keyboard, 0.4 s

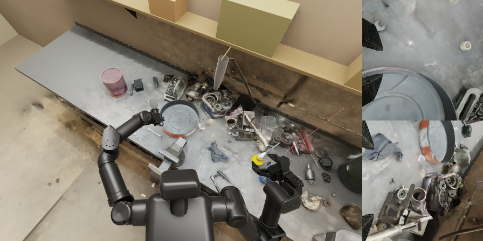R 425 1019 334, -30 58 76, 92 -5 40, 95. L -188 1198 673, -8 91 41, 98 1 18, 40. Camera 1302, -1 87 49, 100 1 0

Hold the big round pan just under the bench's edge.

L> d7 w5 i1 q1
